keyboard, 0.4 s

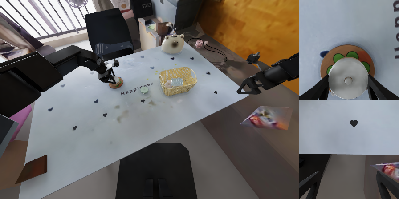R 423 349 252, -7 99 15, 91 0 42, 81. L -242 462 418, 33 94 9, 24 0 -97, 53. Base. Camera 502, -2 87 50, 100 2 0

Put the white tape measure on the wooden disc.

L> a1 w2 q1 z20
